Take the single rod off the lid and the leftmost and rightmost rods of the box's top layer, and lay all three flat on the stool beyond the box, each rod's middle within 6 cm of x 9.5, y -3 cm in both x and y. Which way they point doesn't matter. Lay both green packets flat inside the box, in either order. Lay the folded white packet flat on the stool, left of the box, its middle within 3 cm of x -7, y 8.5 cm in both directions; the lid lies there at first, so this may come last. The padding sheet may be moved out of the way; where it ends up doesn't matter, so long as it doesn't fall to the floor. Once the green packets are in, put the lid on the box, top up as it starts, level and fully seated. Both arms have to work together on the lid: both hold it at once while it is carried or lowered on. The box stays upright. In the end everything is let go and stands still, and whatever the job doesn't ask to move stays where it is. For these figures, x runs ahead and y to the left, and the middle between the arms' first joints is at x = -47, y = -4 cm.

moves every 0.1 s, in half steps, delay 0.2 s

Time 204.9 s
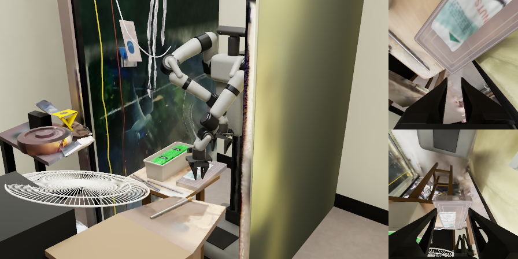C520 R529696709486596474586499449065e468594747 L502698641500600500595500532047e554583675

L500500500500500500529
L500500500500500500514
hold
hold
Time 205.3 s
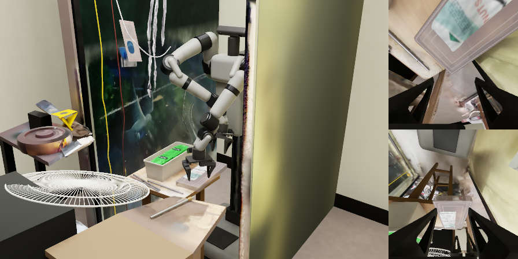C520 R529696709486596475586499449065e469594747 L502698641500600500595500532087e554583675

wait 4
R498524500 L499522504
R496550499500502500500 L498546508500502500500
R500558502 L500556510
R510546502 L498554516
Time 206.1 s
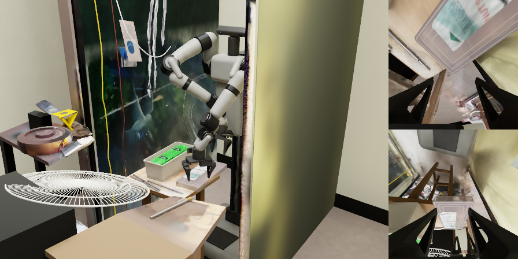C520 R527701709484596475585501448065e469596746 L503700640499600499595501531087e554585675

R511524498e496538507 L496532509
R506520499e493536513 L495524505
R505524505 L491524502
R493520504 L492518506
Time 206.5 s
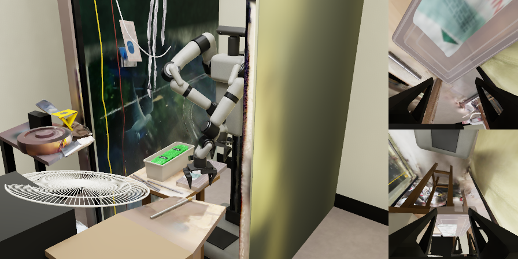C520 R530707709487596474586498449065e470603745 L504707641501600499595500531087e552591675

R493508496 L495514519e507510496
R494500492e490514514 L492508523e507504496
R493500494e488516518 L495508521
R491500496 L505510515
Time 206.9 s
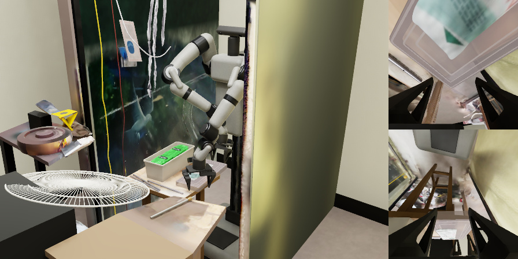C520 R529709708486596474586498449065e469606747 L501709643499600499596502529087e552592675

R492500498 L505508515
R492500498 L501506515
R492500492 L499504512
R488500489e490512514 L500506516
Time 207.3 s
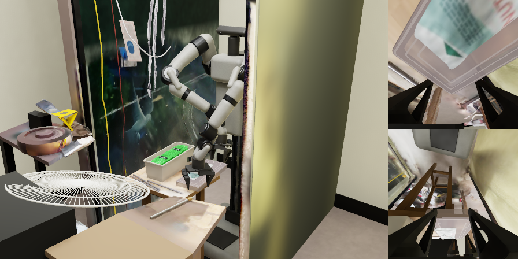C520 R528709707487596474586498449065e468608748 L502710645499600499596501529087e552592674

R488498489e490514516 L502506519
R488500491 L500506516
R489500495 L501506515
R489498495 L503508515
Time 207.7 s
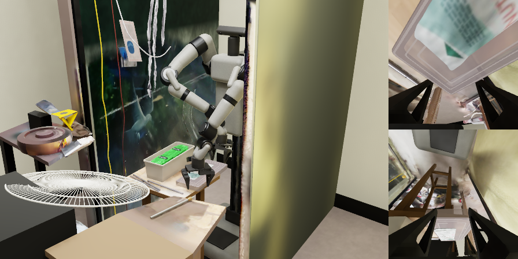C520 R528709707488596475586498449065e467609750 L501710645499600497595502530088e552592674

R489498493 L503508513
R489498495 L503508513
R493498494 L503506513
R495498495 L502506511
R497498495 L504506509
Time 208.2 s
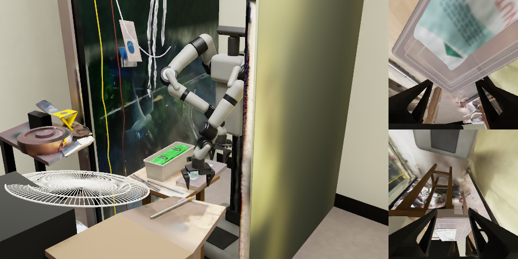C520 R527709707487596475586499449065e467609750 L502710645499600497595502531088e552592674

R497498495 L502506509
R497498495 L502506509
R497498495 L502506507
R497498495 L502504509
R497498495 L502504509
R497498495 L502504509
R497498495 L502504509
R497498495 L502504509
R497498495 L502504509
R497498495 L502504509
R494484490 L501492513
R492468484 L502480519
R490448481 L499458514
R489434477495502503500 L498442510
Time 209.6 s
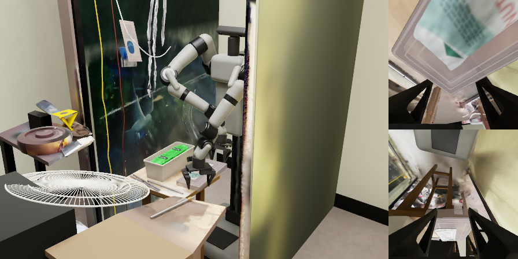C520 R528708708488597477586499449065e466607751 L503709646499600497595502532089e553589674

R491428479495502503500 L500438510
R490430481495500503500 L502436511
R490430483493500502500 L501436513
R489430485493502502500 L501436513e528456505
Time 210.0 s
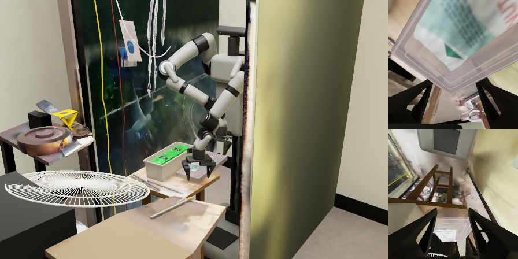C520 R528695707487597477586500449065e464599752 L502696645499600496595502532089e556581675

R478436489 L488442518e518466504
R465442492 L474450523
R444466501 L451472531
R433486506 L439490539502504499500
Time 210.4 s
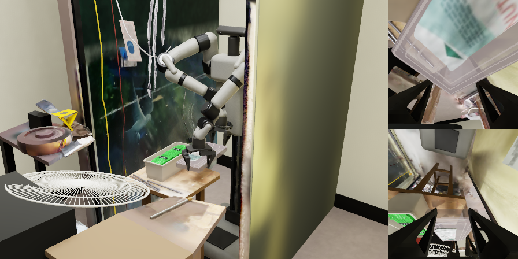C520 R526684708487596477586500450065e462591757 L501685646499600497595502532089e559575676

R427498511 L433502546505506497500
R429496512 L437506547505506497500
R432492510495504503500 L438506543
R432492510495504503500 L438506545
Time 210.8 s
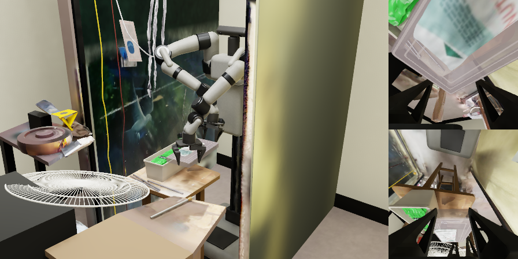C520 R514683713487597478586500449065e459584767 L489683650499600496595502531089e553575678

R430492508496504501500 L436504544
R430494508496502501500 L438504545
R449494500495502503500 L459504535
R455496499495504505500 L463504534
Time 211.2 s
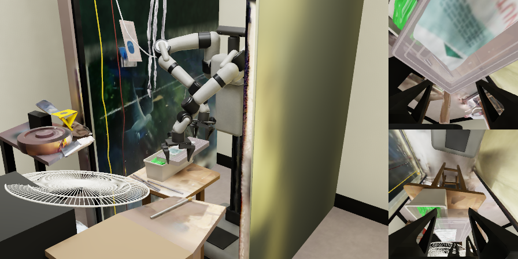C520 R503683717487597478586500448065e458578776 L477684655499600496595502531089e546578680

R458494496493502502500 L464504530
R451494498493502502500 L461502534
R460494496495502503500 L468500529
R467492492495502503500 L475502525
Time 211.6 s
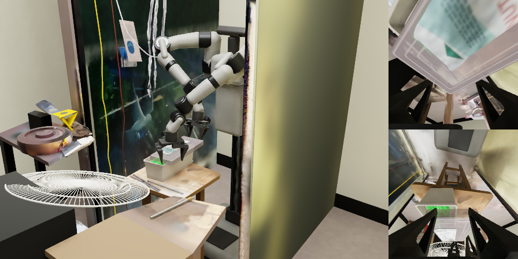C520 R497683720487597478585500448065e459575781 L471684658499600497595502531089e541581682

R469492491493502502500 L478502523
R469494491493502502500 L479502526502506499500
R469494491495502505500 L479500526502506499500
R470494489495502505500 L480500522
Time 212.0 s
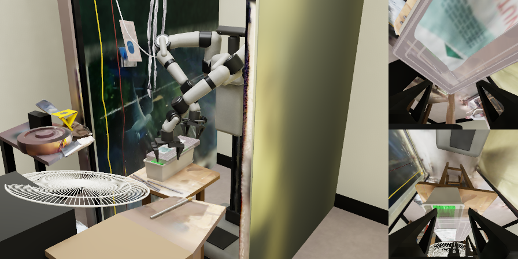C520 R494683722487597478585499448065e459574784 L467684660499600497595502531089e539582683

R470494489495502503500e498502518 L480502524
R472494489495502503500e497504520 L482502524
R479494487495502503500 L487500521
R485492484493502502500 L491500520
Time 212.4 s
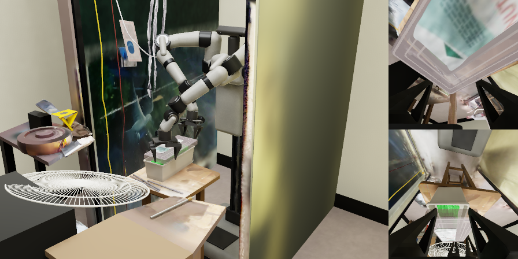C520 R491683723487597478585500448065e459574786 L465684661499600497595502531089e537583684

R488490481493502502500 L494500517
R486492482493502502500 L496500518
R488492483493502502500 L496500518
R488492483495502503500 L494500517
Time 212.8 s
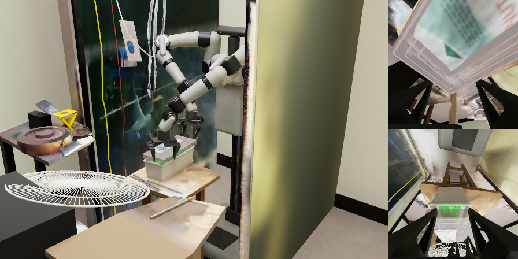C520 R491684723487597478585500448065e459574787 L464684661499600497595502531089e537584684

R488492483495502503500 L494500517
R488490481493502502500 L496502518
R490490481493502502500 L496502518
R488492483493502502500 L494500517
R488490481493502502500 L494500517
R488492483495502503500 L496500518
R488492483495502503500 L495502519
R489496477501502506500 L492514515510504502500
R489500471506502510500 L487528511515504508500
R486502474507500512500 L493534511517502508500
R490502481505500512500 L498532516515502506500
R490500491502500507500 L493518527510504502500
R484498498 L490506533504504501500
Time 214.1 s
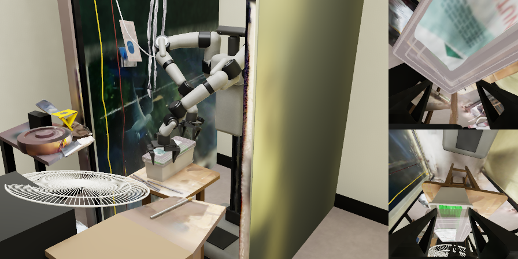C520 R490685723482597485585508448065e458575784 L464690661494600505595504531089e537588682

R485496503 L489502536
R486498507 L488502540504506501500
R491502496492502500500 L491504531500504498500
R490508489488502499500 L490504522499504496500
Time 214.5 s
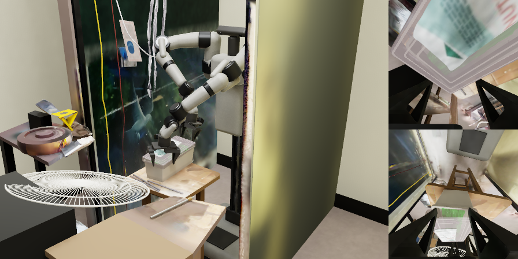C520 R490686725481597487585510448065e458576783 L463691664494600506595504531089e537589682

R491514487486502497500 L490506522497504495500
R489514485488502497500 L494506517495504495500
R492512484488502497500e493522513 L494506517495506495500
R490504483490502500500e493518513 L492504515497506495500
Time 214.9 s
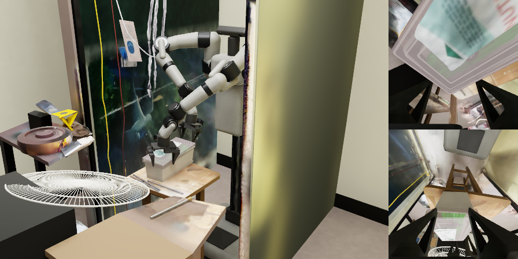C520 R490689726483597483585505448065e458577785 L463692664496600502595503531089e535589683

R492504484490502500500 L494504515499504496500
R492504482490500500500 L497506514497504495500
R494508482490500498500 L497508514497504495500
R494506484492500498500 L498508516
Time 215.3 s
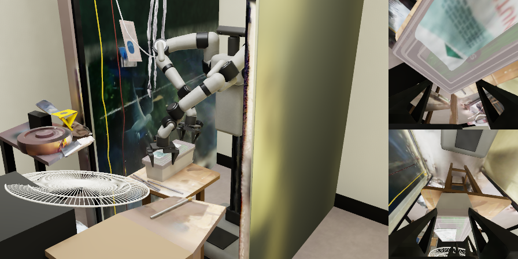C520 R489691725485597479585502447065e457580787 L462692664498600499595502531089e534590684

R493500486494500501500 L498506516
R493500486 L498506516
R493498486e497508503 L500506516
R495498488e497508505 L500506518
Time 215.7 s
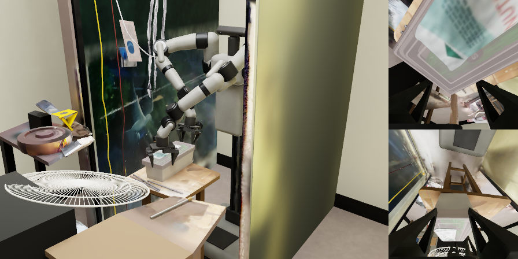C520 R489692725485596478585501447065e457581787 L462693663499600497595502531089e533590685

R493498488 L500506518
R495498486 L500506518
R497498487 L500506518
R497498487 L500506518
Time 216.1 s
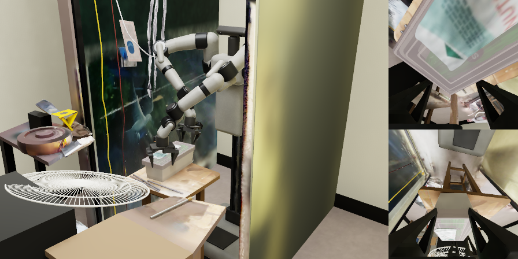C520 R489692725486596477585500447065e456582788 L462693663499600497595502531089e533590685

R497498487 L500506518
R497498487 L500506518
R497498487 L500506518
R497498487 L500506518
R495498486 L500506518
R501498494496500501509 L500504510
R508500502496500501509 L502500500
R512500509498500500506 L501498494
R515500516 L501496486
R520492521 L501494478
R519484523e502498525 L501490471
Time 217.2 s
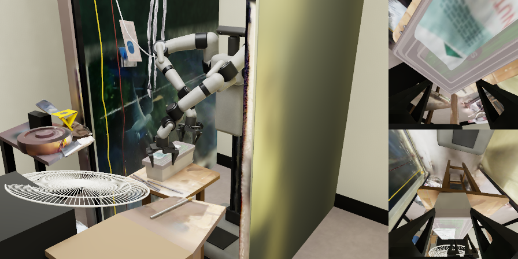C520 R490692725485596475585499447073e457582789 L462693663500600500596500529089e533590685

R519462517e508482535 L498462473
R514446512 L495436476
R496452491508500494500 L500416467493498502500
R476464472513500491500 L506408456493498504500
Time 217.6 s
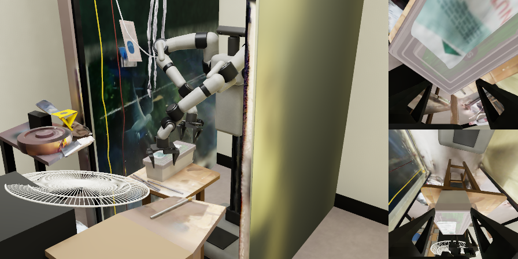C520 R490685726484595474585500447073e457579793 L464690664502600502596498527089e535588684

R481482477510500492500 L508432459495496503500
R486498482513500491500 L514440452495498503500
R491506477518498486500 L520438449
R479504460515498487500 L526434444
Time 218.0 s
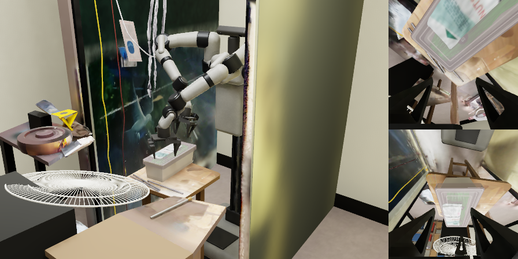C520 R483679721486597481584502446073e458575792 L466679659501600501596499527089e539580683

R482506465516498485500 L526426434495496503500
R489508469516498483500 L529428439
R488506466514498485500 L528432445
R491506467514498485500 L526430444495500505500
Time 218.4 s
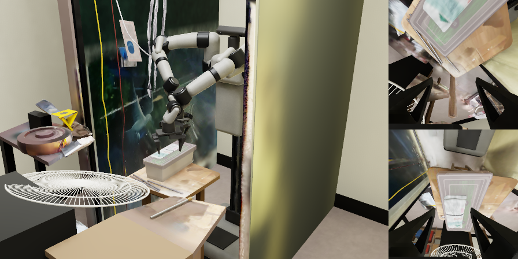C520 R474678712491599491583502445073e457576785 L473669651502600501596498527089e545574682

R494508472514498485500 L526428444495500505500
R498508475513498487500 L526428443
R509508488508496492500 L526428443
R518510500505496495500 L523432448
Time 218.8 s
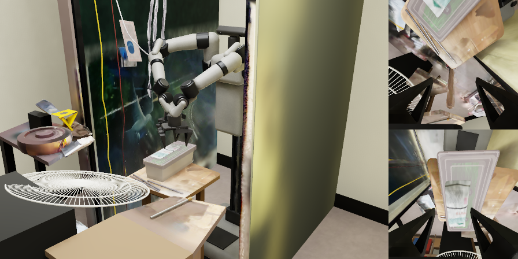C520 R467677705498600498583501444073e456579777 L479659643502600501597498526089e550570681

R523510508503496495500 L520438449495498503500
R523510508503496495500 L515444456495498503500
R522510510503498495500 L506460468495500503500
R522508510503498495500 L505464472495500503500
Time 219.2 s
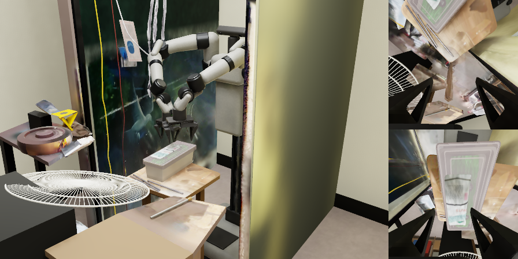C520 R467677703498600498583501444073e456580775 L484651637502600502597497525089e554567681

R517508506 L505464472495498503500
R514504501 L507462471495496503500
R510502502 L505464470495498505500
R503500503 L504466474495498505500
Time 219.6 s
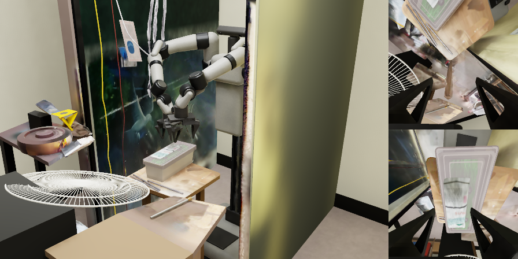C520 R469678704499600499583500445073e456580775 L486649635502600503597497525089e555566680

L504468474495498503500
L504466474493498502500
L502466476495498503500
L501472480495498503500
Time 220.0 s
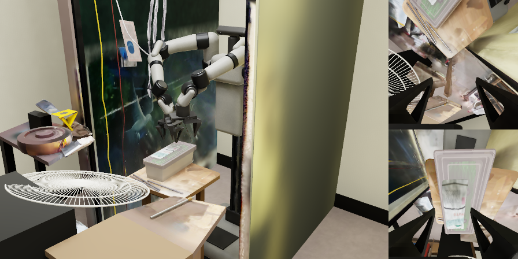C520 R469678704500600500583500445073e456580775 L487646633501600503597498525089e556566680

L498476481495498503500
L499482485495498503500
L497482485495498503500
L498480483495498503500
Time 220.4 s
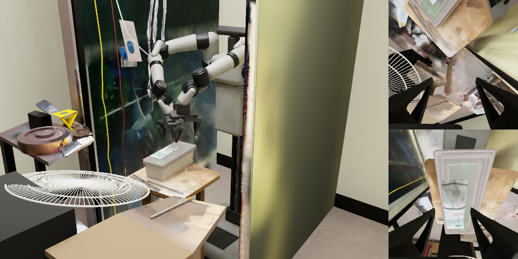C520 R469678704500600500583500445073e456580775 L487645633501600503597498525089e556565680

L497480485495498503500
L498484489
L498490493
L499496496
hold
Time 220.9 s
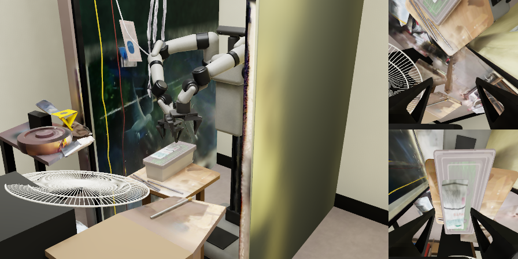C520 R469678704500600500583500445073e456580775 L487643631500600501597499525089e556565681

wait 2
R506516501
R507528504500498500500
R511532507
R510528502
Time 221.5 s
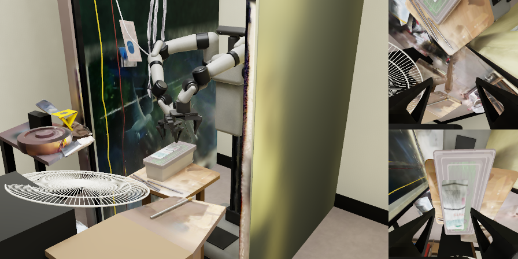C520 R470680705499600500583501445073e456581774 L487643631500600501597499526089e556565681

R507520498
R504518499
R502518499
R500518498
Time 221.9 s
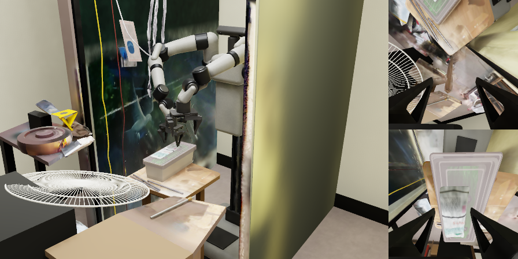C520 R471684706500600501584501446073e456584774 L487643631500600501597499526089e556565681

R503518497
R499516498
R496510499
R495506497
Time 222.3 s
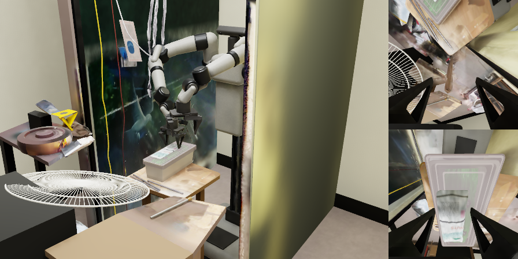C520 R472687706500600501584500446073e456585773 L487643631500600501597499526089e556565681

R495504497
R495502497
R497502497
R497502497
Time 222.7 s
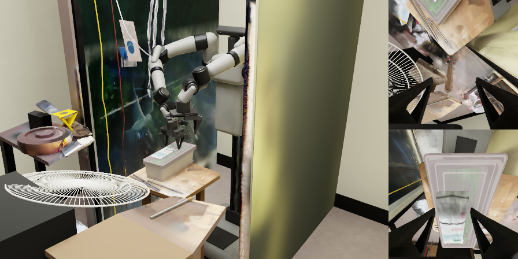C520 R472688706500600500584500446073e456586773 L487643631500600501597499526089e556565681

R497502497
hold
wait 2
R500500500500498500460
R500498500500498500460
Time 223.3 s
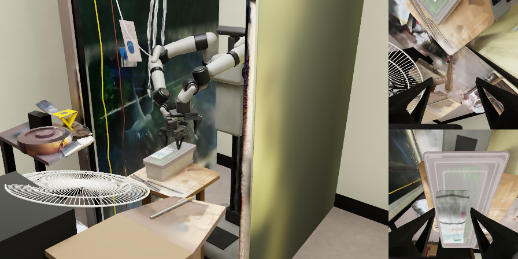C520 R472688706500600500584500446073e456586773 L487643631500600501597499526089e556565681

R500498500500500500460
R500498500500500500460
R508476494500500500460
R516454485500500500460
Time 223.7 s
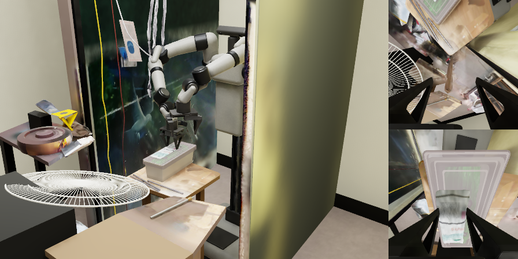C520 R472688706500600500584500446055e456585772 L487643631500600501597499526089e556565681

R533462467
R547480450500500502490
R560498447500502500490
R560502449
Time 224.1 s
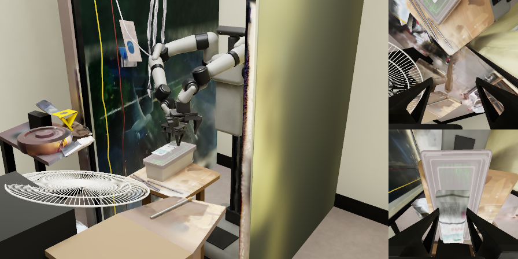C520 R477682700500600500584500446055e457584769 L487643631500600501597499526089e556565681

R551500449500504500490
R554498447
R558498448500502500490
R556500448
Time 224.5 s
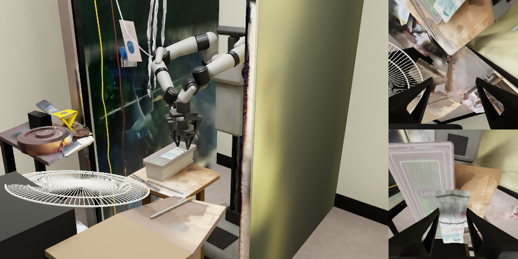C520 R488682690500600499583499444055e459588760 L487643631500600501597499526089e556565681

R556500448502504500490
R558500448
R560502449
R559502450500502498490
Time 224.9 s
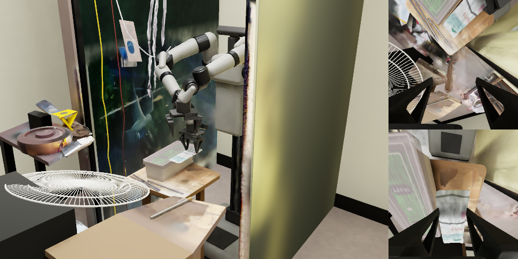C520 R498683679500600500581500442055e464592751 L487643631500600501597499526089e556565681

R541530465
R525558481
R510560494
R506560499
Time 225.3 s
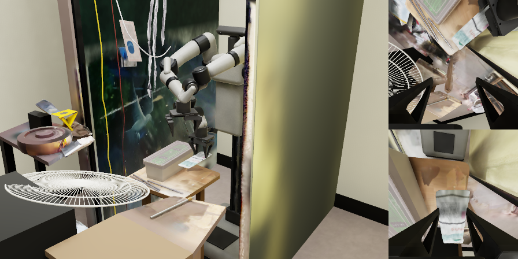C520 R507688671500600500581500441055e469598743 L487643631500600501597499526089e556565681

R505558497
R506556499
R507534504
R506526501
